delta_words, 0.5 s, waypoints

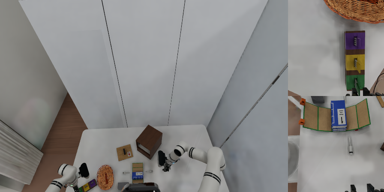R 114 1175 373, -24 97 0, -4 0 100, 26. L -508 1188 235, -15 99 -9, 53 0 -85, 15. Camera 1271, -2 72 69, 100 3 0

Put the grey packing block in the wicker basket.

R right 0 close 1 L right 148 up 46 away 17 tipaway 1 cw 16 tipright 5 open 39
